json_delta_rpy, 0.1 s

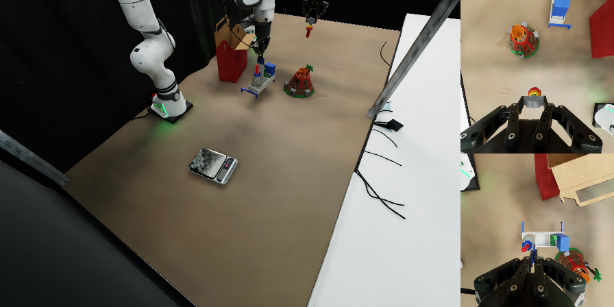R 359 -154 246, -1 0 -100, 10 100 0, 6. L 469 267 299, 0 0 -100, -100 -1 0, 49. Camera 811 -1087 771, -37 48 -80, 84 54 -6

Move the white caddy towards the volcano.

{"right": {"position": {"x": 4.2, "y": 12.2, "z": -3.4}, "rotation": {"roll": 0.0, "pitch": -0.2, "yaw": 0.9}, "grip": 0.00}, "left": {"grip": 0.09}}
